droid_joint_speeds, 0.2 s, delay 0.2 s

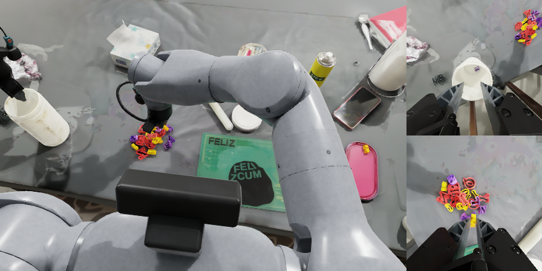R joints 3 -103 -37 -61 110 57 3, 394 141 78, 1 4 -100, 93 -37 0, 9. L joints -58 -22 80 -80 -47 48 -61, 361 502 217, 0 0 -100, -53 -85 0, 32. Camera 5 -28 864, 42 5 -90, 12 -99 0

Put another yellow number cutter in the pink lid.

[0.09, -0.08, -0.15, 0.02, 0.05, -0.08, 0.13, 0.93, 0.00, 0.00, 0.00, 0.00, 0.00, 0.00, 0.00, 0.62]
